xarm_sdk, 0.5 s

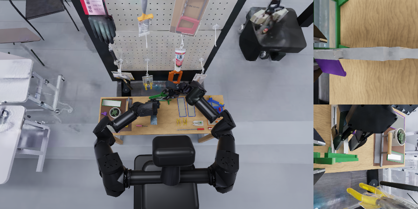R 519 -13 192, -1 70 -71, 100 1 0, 37. L 485 63 152, 47 1 -88, -1 100 0, 33. Camera 63 48 1354, 32 -1 -95, -3 -100 0
right.set_servo_cartesian([518.9, -13.2, 191.7, -179.9, -44.7, 90.4])
right.set_gripper_position(294)
left.set_servo_cartesian([484.9, 62.6, 151.6, 179.7, 28.4, -179.6])
left.set_gripper_position(265)

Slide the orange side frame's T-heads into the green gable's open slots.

right.set_servo_cartesian([519.4, -29.3, 208.8, -180.3, -44.8, 90.5])
right.set_gripper_position(299)
left.set_servo_cartesian([476.2, 62.4, 170.7, 179.7, 28.4, -179.6])
left.set_gripper_position(272)
